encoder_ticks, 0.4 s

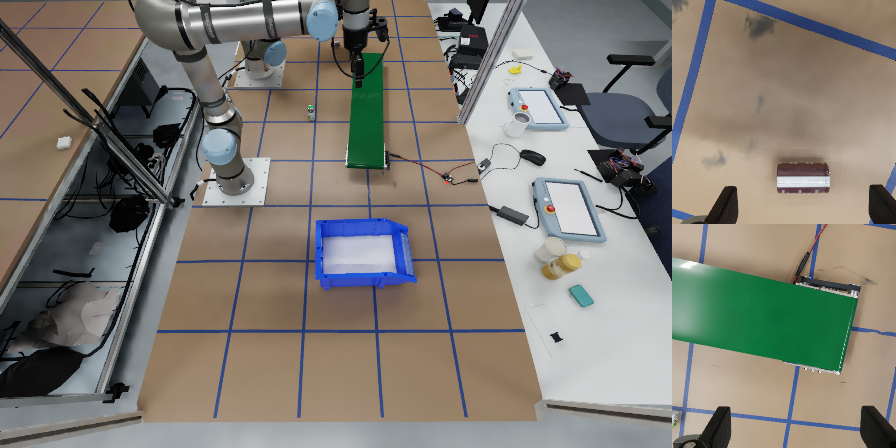R joints 96 -91 89 -92 -93 -2, 488 -199 358, 7 -3 -100, 14 -99 4, 87. L joints -45 -97 -122 -49 90 115, 419 606 92, 0 0 -100, -94 -34 0, 87. Camera 428 -1110 986, -1 48 -88, 100 0 -1
3143,1007,3060,1002,994,2027,87,1535,945,656,1492,3074,3355,87

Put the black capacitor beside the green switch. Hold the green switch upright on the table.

3143,1007,3060,1002,994,2027,87,1571,944,656,1496,3071,3383,87
